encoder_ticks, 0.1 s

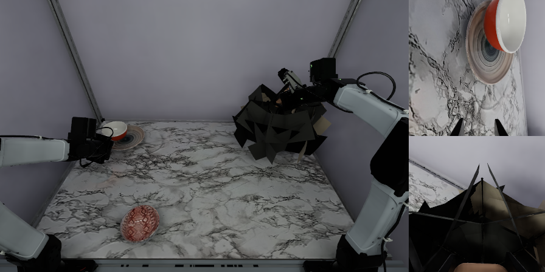R joints 5 105 100 -33 -18 -21, 516 -306 286, 73 37 -57, 52 -85 11, 48. L joints -5 89 46 -1 -1 -78, 412 371 111, 74 -4 -67, 64 -26 72, 31. Camera -166 5 668, 77 -2 -64, 0 -100 2
2110,3241,3187,1675,1843,1814,48,1996,3059,2575,2039,2035,1166,31

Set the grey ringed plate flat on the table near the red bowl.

2097,3276,3127,1759,1834,1897,4,2022,3167,2577,2161,2053,1028,32
